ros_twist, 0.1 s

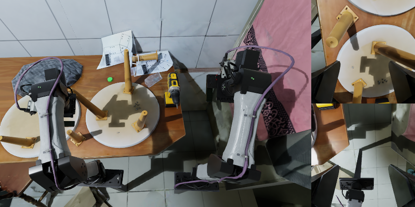R 276 -276 322, 50 1 -86, 0 -100 -1, 87. L 220 343 238, 8 42 -91, 97 16 16, 86. Camera -96 -26 891, 51 1 -86, 4 -100 1

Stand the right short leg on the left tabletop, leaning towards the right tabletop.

right_twist: {linear: {x: 0.000, y: 0.000, z: 0.000}, angular: {x: 0.00, y: 0.00, z: 0.00}}
right_gripper: {position: 0.087}
left_twist: {linear: {x: -0.108, y: 0.110, z: -0.014}, angular: {x: -0.62, y: -0.22, z: 0.28}}
left_gripper: {position: 0.087}
